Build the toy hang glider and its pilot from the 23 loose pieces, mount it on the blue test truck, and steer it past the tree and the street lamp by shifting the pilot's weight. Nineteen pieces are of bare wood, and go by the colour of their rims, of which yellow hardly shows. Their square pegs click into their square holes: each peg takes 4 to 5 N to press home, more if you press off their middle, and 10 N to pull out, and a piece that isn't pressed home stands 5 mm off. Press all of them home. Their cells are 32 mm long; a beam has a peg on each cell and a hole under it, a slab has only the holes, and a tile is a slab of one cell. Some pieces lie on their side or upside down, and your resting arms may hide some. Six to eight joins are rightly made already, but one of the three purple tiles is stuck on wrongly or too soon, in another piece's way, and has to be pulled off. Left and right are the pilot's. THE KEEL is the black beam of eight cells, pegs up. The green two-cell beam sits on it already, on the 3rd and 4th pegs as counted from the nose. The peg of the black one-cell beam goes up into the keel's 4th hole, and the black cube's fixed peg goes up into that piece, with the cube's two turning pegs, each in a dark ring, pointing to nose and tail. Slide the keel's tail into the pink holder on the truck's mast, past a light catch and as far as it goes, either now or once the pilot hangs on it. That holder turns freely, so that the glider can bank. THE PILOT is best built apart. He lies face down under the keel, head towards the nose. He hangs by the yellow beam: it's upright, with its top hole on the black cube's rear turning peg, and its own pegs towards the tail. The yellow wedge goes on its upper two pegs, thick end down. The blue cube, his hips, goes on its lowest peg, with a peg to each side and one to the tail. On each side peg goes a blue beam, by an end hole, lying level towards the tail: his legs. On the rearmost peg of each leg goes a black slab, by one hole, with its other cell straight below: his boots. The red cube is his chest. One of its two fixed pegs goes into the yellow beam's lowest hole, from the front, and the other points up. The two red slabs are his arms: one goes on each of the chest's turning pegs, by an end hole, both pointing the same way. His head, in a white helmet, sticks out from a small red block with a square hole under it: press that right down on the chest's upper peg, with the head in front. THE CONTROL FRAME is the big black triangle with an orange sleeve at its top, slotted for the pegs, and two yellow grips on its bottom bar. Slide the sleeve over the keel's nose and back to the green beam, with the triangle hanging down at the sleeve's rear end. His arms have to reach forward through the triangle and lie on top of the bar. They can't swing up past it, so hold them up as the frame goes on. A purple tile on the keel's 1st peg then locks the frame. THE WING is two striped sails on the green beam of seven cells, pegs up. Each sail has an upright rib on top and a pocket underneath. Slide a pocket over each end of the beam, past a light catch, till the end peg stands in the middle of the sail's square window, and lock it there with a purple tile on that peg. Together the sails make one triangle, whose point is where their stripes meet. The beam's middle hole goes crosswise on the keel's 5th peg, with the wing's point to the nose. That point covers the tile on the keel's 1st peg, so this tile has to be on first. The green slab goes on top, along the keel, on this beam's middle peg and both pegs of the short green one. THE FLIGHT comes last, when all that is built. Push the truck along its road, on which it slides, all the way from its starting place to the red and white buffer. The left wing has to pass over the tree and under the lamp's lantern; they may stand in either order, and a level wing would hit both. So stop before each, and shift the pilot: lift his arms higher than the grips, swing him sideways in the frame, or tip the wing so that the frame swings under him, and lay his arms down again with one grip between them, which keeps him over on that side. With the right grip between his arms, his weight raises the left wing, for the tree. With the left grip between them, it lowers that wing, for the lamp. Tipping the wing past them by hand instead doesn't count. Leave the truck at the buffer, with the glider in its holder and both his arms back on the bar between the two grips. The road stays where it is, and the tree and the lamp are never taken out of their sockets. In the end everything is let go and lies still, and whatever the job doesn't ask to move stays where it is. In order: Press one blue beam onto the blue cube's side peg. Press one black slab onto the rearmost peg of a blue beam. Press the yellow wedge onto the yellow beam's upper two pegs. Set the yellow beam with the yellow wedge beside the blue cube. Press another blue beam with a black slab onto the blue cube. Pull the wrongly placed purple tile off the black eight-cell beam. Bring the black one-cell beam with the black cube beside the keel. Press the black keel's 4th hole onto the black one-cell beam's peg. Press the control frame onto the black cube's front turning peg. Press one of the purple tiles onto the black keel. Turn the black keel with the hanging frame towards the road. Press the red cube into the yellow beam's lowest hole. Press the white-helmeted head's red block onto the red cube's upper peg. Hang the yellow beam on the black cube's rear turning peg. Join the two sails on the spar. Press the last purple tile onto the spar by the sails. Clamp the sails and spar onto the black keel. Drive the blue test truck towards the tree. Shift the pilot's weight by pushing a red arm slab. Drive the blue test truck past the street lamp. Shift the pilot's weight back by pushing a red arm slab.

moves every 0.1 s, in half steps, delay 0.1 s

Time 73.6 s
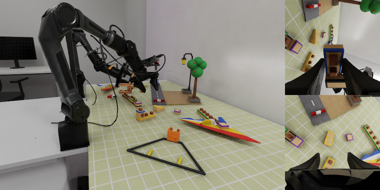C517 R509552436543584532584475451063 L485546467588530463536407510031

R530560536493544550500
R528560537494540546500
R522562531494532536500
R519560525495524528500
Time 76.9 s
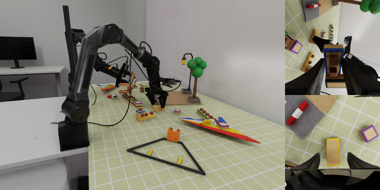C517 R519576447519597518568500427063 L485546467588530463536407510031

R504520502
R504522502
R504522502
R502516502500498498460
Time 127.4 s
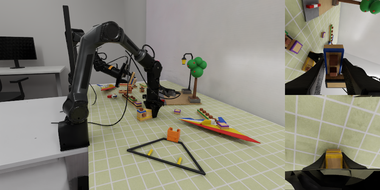C517 R510582427501600501555500417031 L485546467588530463536407510031

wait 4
R502472502502502500490
R502444504504504500490
R503432522512520505490
R502430538522534509490
R501446556529548516490
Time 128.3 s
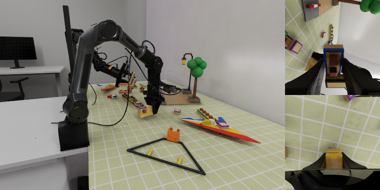C517 R511576429500600504551504414031 L485546467588530463536407510031

R501456566533556520490
R502460574537562524490
R502464580537564528490
R502466582536564534490
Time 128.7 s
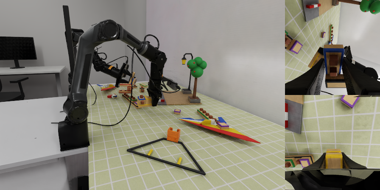C517 R511569440495597523522524405031 L485546467588530463536407510031

R502464584536564538490
R502462586536562542490
R502460586536560546490
R504458586536558548490
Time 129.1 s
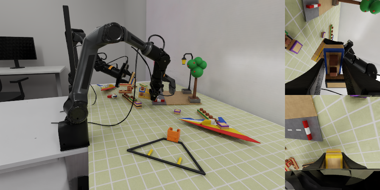C517 R512565453489589544482542411031 L485546467588530463536407510031

R502458586535556552490
R501456588533552556490
R501456590533550558490
R501454590531546560490
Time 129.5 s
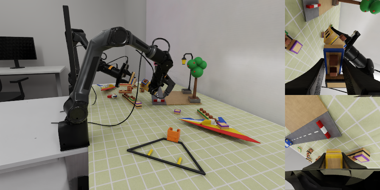C517 R513561466483576563444546431031 L485546467588530463536407510031

R499452592531544562490
R497452590529540562490 L507472516494492492490
R495452588529536564490 L514444531489486483490
R494454582527530559490 L523418553483476473490
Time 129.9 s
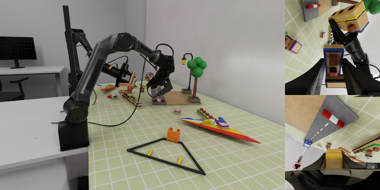C517 R515556480481559578416532456031 L486545468589529464535407512031

R496454574525526555490 L533404568478470467490
R495456566523520549490 L540412584478462465490
R495458560522516545490 L547424595480456465490
R493462552518512539490 L553448589483458471490
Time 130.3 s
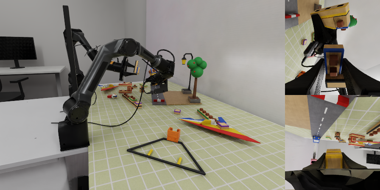C517 R516553490480544587404510473031 L491532478597511477517405526031

R492464544516510535490 L558474579489464479490
R490470530513504523490 L559494555495478490490
R491474518509500512490 L558500535498488494490
R491476512506498506490 L539500518
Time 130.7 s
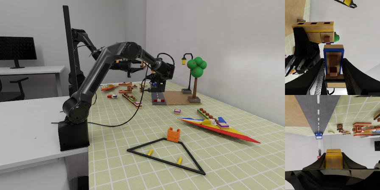C517 R516551496480536591402496481031 L500528490600500495502406534031

R490478507506496504490 L522498507
R490478507506496502490 L508498502
R490480507506496502490 L506498500
R490480507506496502490 L504498500
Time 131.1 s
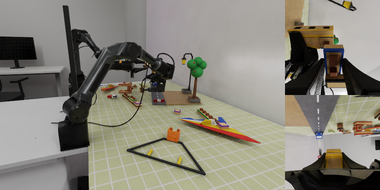C517 R517550496481535591402495481031 L503528491600500496501406534031

R490480507506496502490 L504498500
R490480505506496502490 L504498500
R490480505506496502490 L504498500
R490484505 L504498500
R490484505 L504498500
R492486506
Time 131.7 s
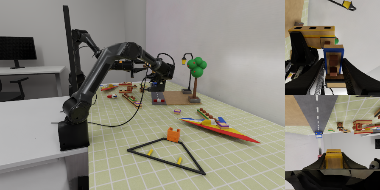C517 R516550497480535592402494481031 L503528491600499496501406534031

R492486506
R492486504
R492486504
R492486504
R492486504
R492486504
R492486504
R492486504
R492488504
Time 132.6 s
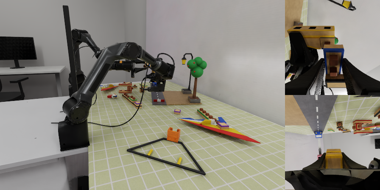C517 R516549497480534592402494481031 L503528491600499496500406534031

R494490504
R496494502
R498494502
R500494502
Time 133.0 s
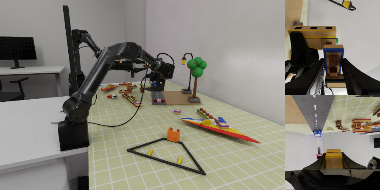C517 R515549497479533592402494480031 L503528491600499496500406534031

R500494500
R500494500
R498496500
R498496500
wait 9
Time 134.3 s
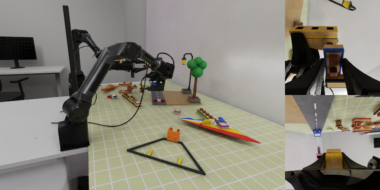C517 R515548497479533592402494480031 L503528491600499496500406534031

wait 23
L506500500
L512498501
L516498501
L516502497500502500490
L514508495
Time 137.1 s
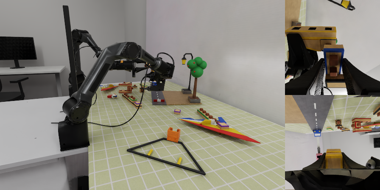C517 R515548497479533592402494479031 L505527492600497496499406534031

L508510494
L504506498
hold
hold
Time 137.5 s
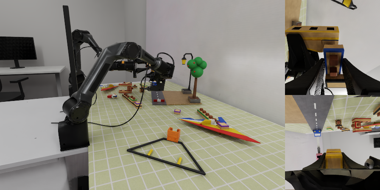C517 R515548497479533592402494479031 L507528491600498496499406534031

hold
L500502498
L502504496
L502504496
L500504496
L498504496
L498502496
hold
L500502500
L500504500
hold
hold
hold
hold
hold
L500500500
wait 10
L502500500
hold
L506500502
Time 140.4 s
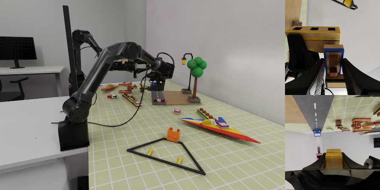C517 R515548497479533592402494479031 L507529491600498495500406534031

L508500504
L510502505
L510502505
L510504507
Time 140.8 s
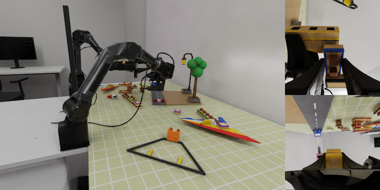C517 R516548497479533592402493480031 L508528491600498495500406534031

L508504506
R496500502 L506504506
R496500502 L506504506
R496500502 L506504506
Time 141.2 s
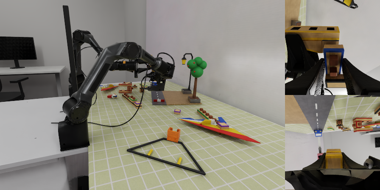C517 R516548497480533592402493481031 L509528491600498495500406534031

R494500502 L504502506
R494500502 L504502506
R494500502 L504504506
R492500502 L502504506
R492500502 L502504506
R492500502 L502504506
R492500502 L502502506
R492500502 L502502506
R494500502 L502502506
R494500502 L502502506
R494500502 L502502506
R494500502 L502502506
R494500502 L502502506
R494500502 L502502504
R494500502 L502502504
R494500502 L502502504
R494500502 L502502504
R494500502 L502502504
R494500502 L494500502
R494498502 L488498499
R494498502 L486498499
R494498502 L482500499
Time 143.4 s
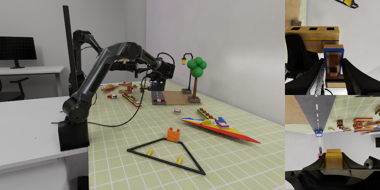C517 R516548497480533592402493481031 L509528491600498494500406534031

R496498502 L476498497
L478498495
L478500495
R504500498 L480500493
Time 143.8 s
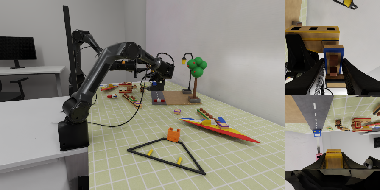C517 R515548497478533592402494479031 L507528491600498495500406534031

R506500498 L482500493
R508500498 L484500493
R510500497 L486498493
R510500497 L486498493
